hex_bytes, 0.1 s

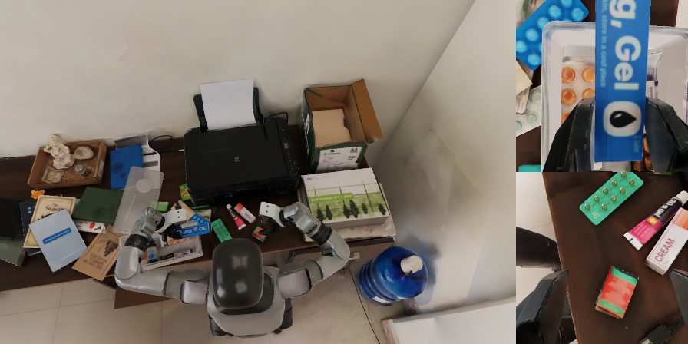R 7 991 395, -69 72 6, 13 4 99, 66. L -287 1026 373, 43 90 -1, 23 -12 -97, 28. Camera 1131, 0 85 52, 100 0 0

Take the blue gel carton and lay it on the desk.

81D80581D82D7FA7D832C8417FC82181380480BBD7
